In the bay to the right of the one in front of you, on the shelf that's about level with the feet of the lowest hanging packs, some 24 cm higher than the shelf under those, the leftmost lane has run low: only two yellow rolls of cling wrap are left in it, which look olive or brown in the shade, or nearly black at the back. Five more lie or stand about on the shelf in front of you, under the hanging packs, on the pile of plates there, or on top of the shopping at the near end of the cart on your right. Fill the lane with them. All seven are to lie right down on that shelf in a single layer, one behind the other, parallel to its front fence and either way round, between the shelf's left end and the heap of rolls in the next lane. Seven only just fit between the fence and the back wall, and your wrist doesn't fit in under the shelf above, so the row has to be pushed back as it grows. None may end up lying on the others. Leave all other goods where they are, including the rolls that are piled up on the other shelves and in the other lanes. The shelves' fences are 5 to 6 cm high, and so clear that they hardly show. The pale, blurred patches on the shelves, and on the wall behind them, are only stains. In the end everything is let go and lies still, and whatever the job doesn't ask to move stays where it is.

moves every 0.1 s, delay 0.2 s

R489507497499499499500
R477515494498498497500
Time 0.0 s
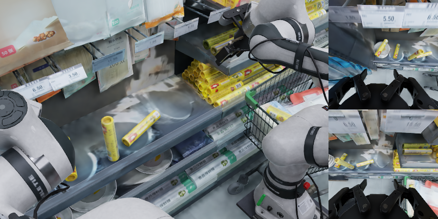C543 R555663485469587539580501560089e637618358 L411662374468586539577500563089e522618269

R468520492497497496500
R469519492498497497500
R472518491498498498500
R472519489498498497500
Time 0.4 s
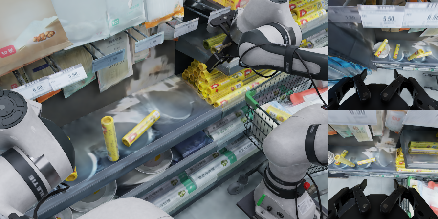C543 R544671482472589535577499564089e636613363 L411662374468586539577500563089e522618269

R472520489498498497500
R472519489499498498500
R473519488500497498500
R473521487500497498500
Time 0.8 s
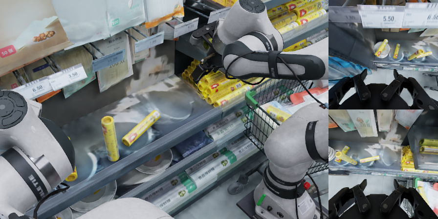C543 R533678477474591532575498566089e632606369 L411662374468586539577500563089e522618269

R472521487499498498500
R473520487499498499500
R473520487500498499500
R473520487500497499500
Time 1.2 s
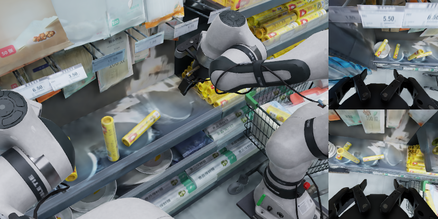C543 R521688471476592530572496569089e625600376 L411662374468586539577500563089e522618269

R473521487
R472520488499498499500
R471519489500497499500
R470519490499497500500
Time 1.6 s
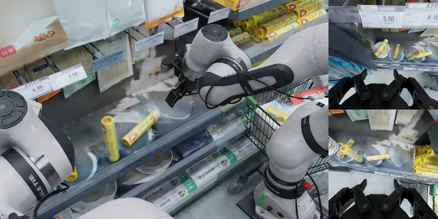C543 R512696466476593529570495572089e618596382 L411662374468586539577500563089e522618269

R469518492499497500500
R469516493499497500500
R466513494500497500500
R467513496500497501500
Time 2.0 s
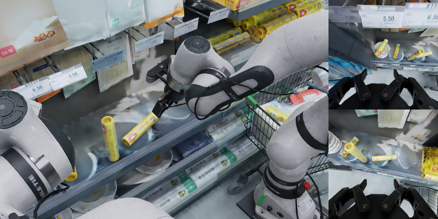C543 R499703462475593527566496575089e607591390 L411662374468586539577500563089e522618269

R465511496500497501500
R465510496500497501500
R464507496500497502500
R464507497500497502500
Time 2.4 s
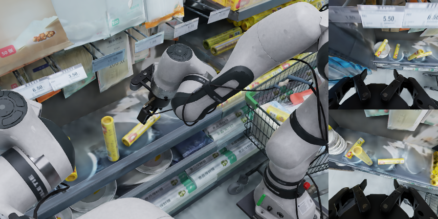C543 R485708459473593525562497578089e595590399 L411662374468586539577500563089e522618269

R465506497501497503500
R464505496501497503500
R479502497
R481501499500498501500
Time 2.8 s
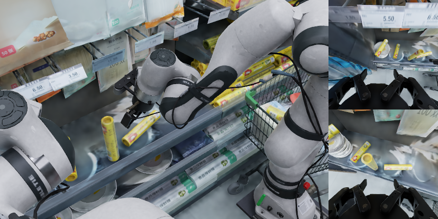C543 R470710457467591524558499581089e585590407 L411662374468586539577500563089e522618269

R480499499501498502500
R476501497501498502500
R487502499
R490499500501499501500
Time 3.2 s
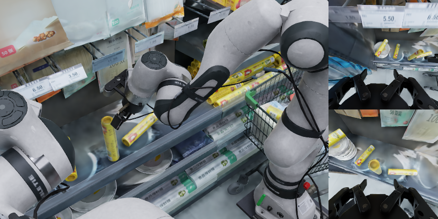C543 R463710456465590524556500583089e581591411 L411662374468586539577500563089e522618269

R489498498
R488499499500499501500
R491501499
R492500499500499501500
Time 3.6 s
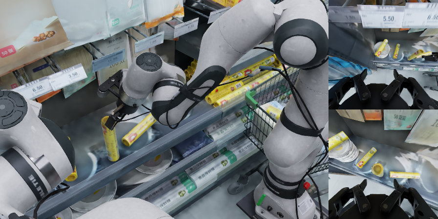C543 R459710456463590525555500583089e578592414 L411662374468586539577500563089e522618269

R492500499
R491500499501499501500
R492500499
R495500499
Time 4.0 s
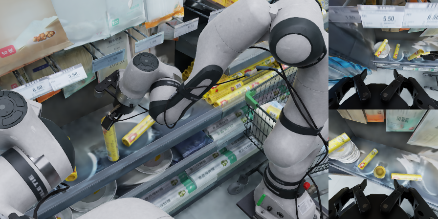C543 R456709456462589524554500584089e577593416 L411662374468586539577500563089e522618269

hold
hold
hold
hold
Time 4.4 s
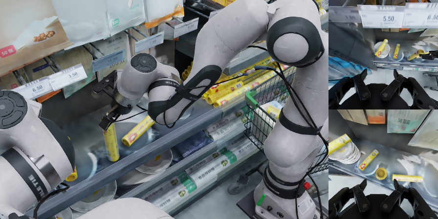C543 R454709456462589525554500584089e575594418 L411662374468586539577500563089e522618269

R495510503
R491520507500499500500
R488526509499498500500
R487523509
R489516506
R491514503500499501500
